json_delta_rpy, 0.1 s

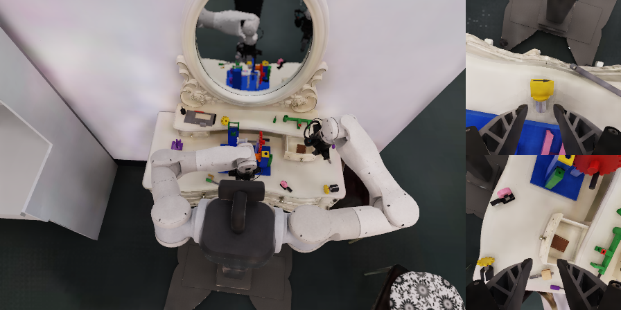R 387 -307 230, 19 10 -98, 94 28 21, 33. L 318 -22 33, 5 0 -100, -19 98 -1, 33. Camera -199 12 1242, 47 2 -88, 6 -100 1

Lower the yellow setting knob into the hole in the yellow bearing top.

{"left": {"position": {"x": 0.4, "y": 0.5, "z": -2.5}}}
